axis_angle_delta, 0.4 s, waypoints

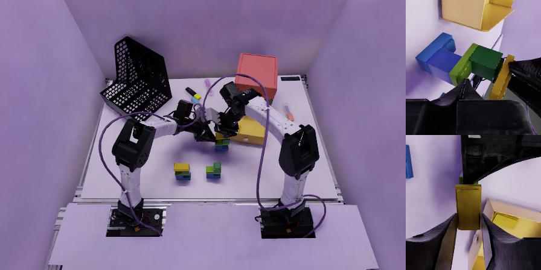R 318 -65 130, -2 46 -89, 100 6 1, 30. L 322 -27 78, 1 -88 -47, 3 -47 88, 0. Camera -185 8 952, 52 2 -86, 0 -100 -2

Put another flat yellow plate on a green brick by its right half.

right position: -0.3 0.0 -1.4; rotation: -0.39 0.90 0.18 2.2; gripper: 1.7
left position: -0.4 0.4 -0.3; rotation: 0.84 0.49 0.21 1.6
